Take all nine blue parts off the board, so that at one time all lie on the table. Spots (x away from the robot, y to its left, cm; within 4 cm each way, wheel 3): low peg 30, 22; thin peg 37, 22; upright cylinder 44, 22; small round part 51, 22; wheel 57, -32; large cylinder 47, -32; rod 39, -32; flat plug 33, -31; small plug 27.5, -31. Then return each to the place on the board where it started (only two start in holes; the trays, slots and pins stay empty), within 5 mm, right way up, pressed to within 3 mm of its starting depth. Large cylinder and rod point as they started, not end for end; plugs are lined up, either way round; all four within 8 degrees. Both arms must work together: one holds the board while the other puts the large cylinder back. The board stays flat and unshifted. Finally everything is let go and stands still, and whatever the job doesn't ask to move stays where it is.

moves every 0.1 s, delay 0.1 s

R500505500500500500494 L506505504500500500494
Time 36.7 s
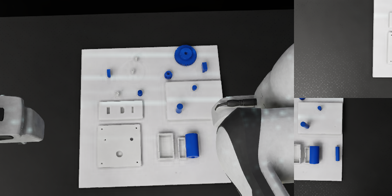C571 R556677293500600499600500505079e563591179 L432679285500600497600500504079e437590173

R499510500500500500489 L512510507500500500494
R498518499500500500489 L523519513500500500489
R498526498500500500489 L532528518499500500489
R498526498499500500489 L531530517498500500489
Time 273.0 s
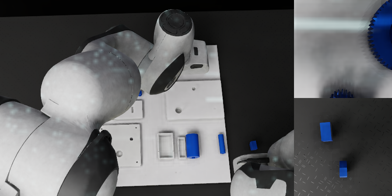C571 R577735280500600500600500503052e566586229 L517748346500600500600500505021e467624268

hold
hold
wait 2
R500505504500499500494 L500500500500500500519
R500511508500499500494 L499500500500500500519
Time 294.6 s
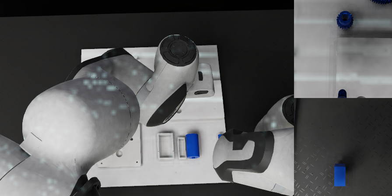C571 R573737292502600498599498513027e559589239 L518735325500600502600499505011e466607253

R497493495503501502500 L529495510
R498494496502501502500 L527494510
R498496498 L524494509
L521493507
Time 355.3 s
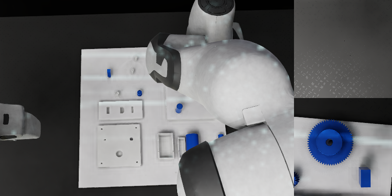C571 R534730347501600501599499511030e538603258 L419721296500600500600500505034e431585218

R448452461500504500500
R450453462499504501500
R455456466499504501500
R459458469500504501500
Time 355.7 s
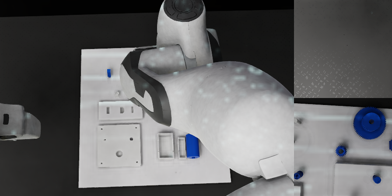C571 R517716335501600500600499508030e540594244 L419721296500600500600500505034e431585218

R467466475500503500500
R474472480
R485483488
R493492495
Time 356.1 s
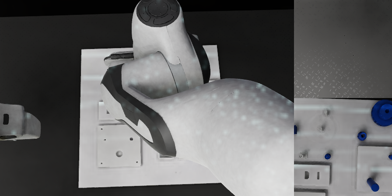C571 R507705327500600500600500506030e544590236 L419721296500600500600500505034e431585218

R499498499
hold
hold
hold
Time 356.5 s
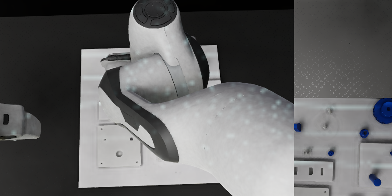C571 R506704326500600500600500506030e545589234 L419721296500600500600500505034e431585218

R499500502
R498500502
R498500502
R498500502
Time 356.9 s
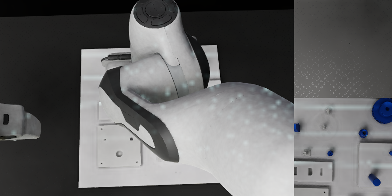C571 R506704326500600500600500505030e545589234 L419721296500600500600500505034e431585218

R499500502
R500500502
R500500502
R500500502
R500500502
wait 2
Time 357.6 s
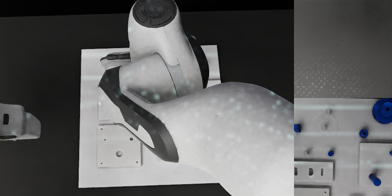C571 R506704326500600500600500505030e545589234 L419721296500600500600500505034e431585218

hold
hold
hold
hold
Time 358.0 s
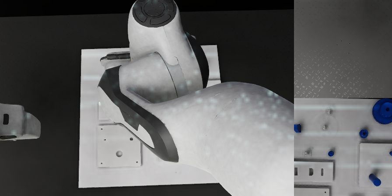C571 R506704326500600500600500505030e545589234 L419721296500600500600500505034e431585218

hold
hold
hold
hold
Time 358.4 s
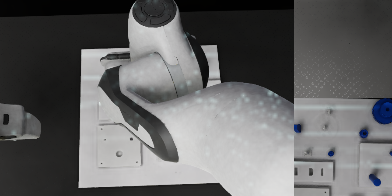C571 R506704326500600500600500505030e545589234 L419721296500600500600500505034e431585218

done
